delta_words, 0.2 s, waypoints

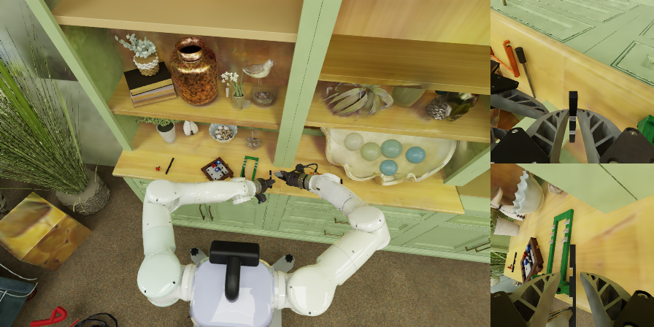R 170 1144 659, -68 53 51, 62 79 -1, 20. L 133 1161 620, 54 69 48, -79 62 1, 7. Camera 1222, 1 84 54, 100 -1 0

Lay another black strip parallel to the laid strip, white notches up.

R right 28 up 13 near 18 tipaway 0 open 1 L tipaway 0 close 7
